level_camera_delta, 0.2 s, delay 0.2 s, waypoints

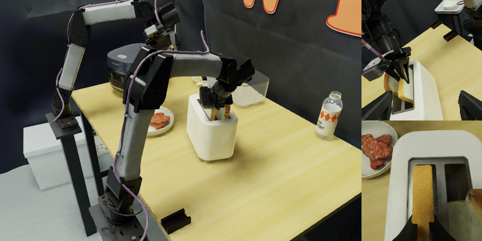R 95 511 902, -20 73 65, 97 6 23, 8. L -46 374 993, 32 41 -85, -90 42 -13, 65. Camera 697, 0 54 84, 100 0 0

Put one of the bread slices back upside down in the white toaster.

R501503501504500495496 L500499500500500499501
